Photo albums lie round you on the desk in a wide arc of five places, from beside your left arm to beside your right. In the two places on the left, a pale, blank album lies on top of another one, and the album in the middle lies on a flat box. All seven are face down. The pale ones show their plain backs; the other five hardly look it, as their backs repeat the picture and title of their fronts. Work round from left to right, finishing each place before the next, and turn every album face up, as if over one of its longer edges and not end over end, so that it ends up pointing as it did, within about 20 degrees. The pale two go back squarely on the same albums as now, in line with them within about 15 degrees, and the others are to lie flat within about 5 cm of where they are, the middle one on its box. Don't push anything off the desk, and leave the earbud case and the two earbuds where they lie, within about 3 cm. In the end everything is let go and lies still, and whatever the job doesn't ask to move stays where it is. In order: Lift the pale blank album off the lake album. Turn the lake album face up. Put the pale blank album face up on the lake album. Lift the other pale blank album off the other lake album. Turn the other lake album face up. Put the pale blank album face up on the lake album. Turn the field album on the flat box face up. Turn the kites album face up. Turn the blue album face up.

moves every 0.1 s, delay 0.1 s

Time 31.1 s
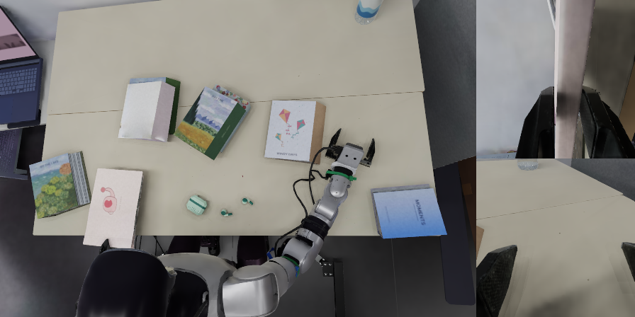C576 R551709308538521590593495463082e508686227 L379703233505505600500600495016e400668171

hold
L486497505501496501490
L472493510501492502490
L461491514501490503490
L472494509501493502490
L471495510502492502490
L468496511501491502490
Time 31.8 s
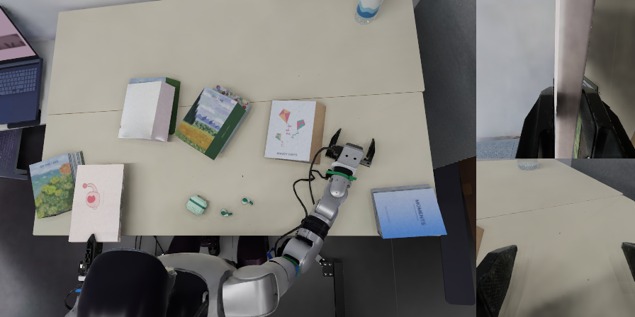C576 R551709308538521590593495463082e508686227 L368701236496504600498600496016e397669173

L459493515502489503490
L470495509501492503490
L469497510500492502490
L466499512499492502490
L459498515499491502490
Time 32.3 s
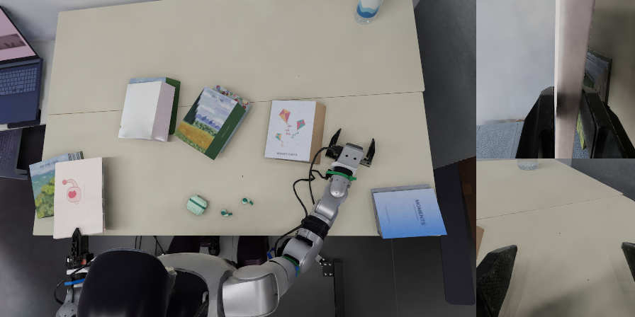C576 R551709308538521590593495463082e508686227 L356699241485503599496600497016e393672177

L458500513498490502490
L461502512498490502490
L467502510498491502490
L472502508499492502490
L480500506499495502490
